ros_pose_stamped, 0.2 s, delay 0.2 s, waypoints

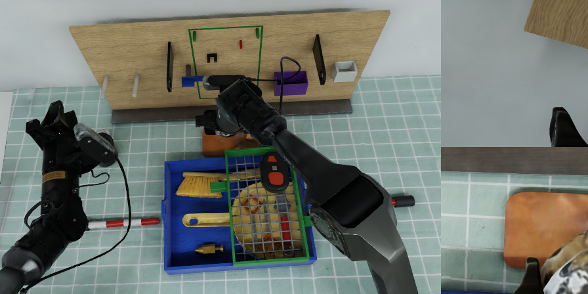R 441 5 100, 28 11 -95, 7 -99 -9, 56. L 381 303 276, 98 19 -5, 0 -27 -96, 28. Camera 12 -9 858, 45 3 -89, 0 -100 -4
right_pose: {position: {x: 0.4406, y: 0.0050, z: 0.0995}, orientation: {x: -0.988, y: -0.027, z: -0.142, w: 0.051}}
right_gripper: {position: 0.0562}
left_pose: {position: {x: 0.3807, y: 0.3026, z: 0.2755}, orientation: {x: -0.616, y: 0.384, z: -0.506, w: 0.466}}
left_gripper: {position: 0.0281}

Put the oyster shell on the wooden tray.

right_pose: {position: {x: 0.4518, y: 0.0054, z: 0.0647}, orientation: {x: -0.991, y: 0.004, z: -0.129, w: 0.034}}
right_gripper: {position: 0.0160}
left_pose: {position: {x: 0.3805, y: 0.3030, z: 0.2758}, orientation: {x: -0.616, y: 0.386, z: -0.507, w: 0.464}}
left_gripper: {position: 0.0282}
